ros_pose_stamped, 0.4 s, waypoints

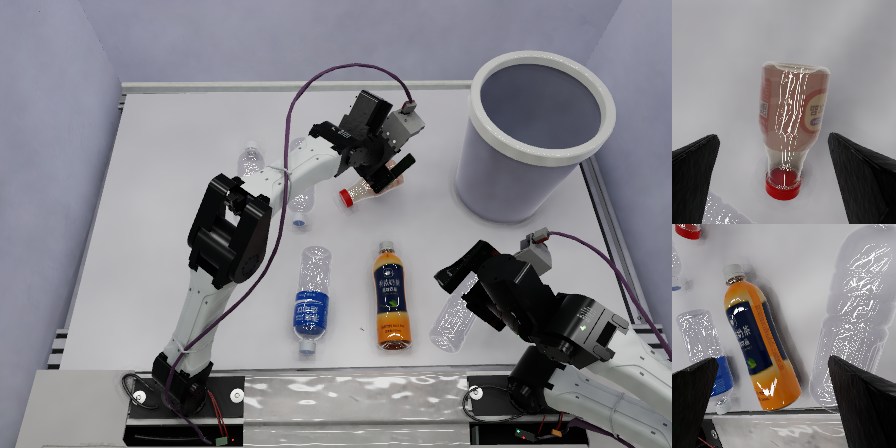R 160 -178 137, 72 20 -67, -33 -75 -58, 86. L 453 -49 95, 49 -46 -74, -81 -57 -17, 85. Camera -169 41 945, 49 -1 -87, -1 -100 0
right_pose: {position: {x: 0.1598, y: -0.1784, z: 0.1367}, orientation: {x: -0.870, y: 0.277, z: -0.343, w: 0.223}}
right_gripper: {position: 0.0859}
left_pose: {position: {x: 0.4532, y: -0.0487, z: 0.0952}, orientation: {x: 0.813, y: -0.457, z: 0.349, w: 0.089}}
left_gripper: {position: 0.0850}

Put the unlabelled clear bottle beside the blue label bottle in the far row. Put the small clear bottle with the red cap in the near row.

right_pose: {position: {x: 0.1592, y: -0.2094, z: 0.1059}, orientation: {x: -0.851, y: 0.332, z: -0.357, w: 0.196}}
left_pose: {position: {x: 0.4572, y: -0.0634, z: 0.1024}, orientation: {x: 0.793, y: -0.486, z: 0.356, w: 0.086}}
left_gripper: {position: 0.0862}
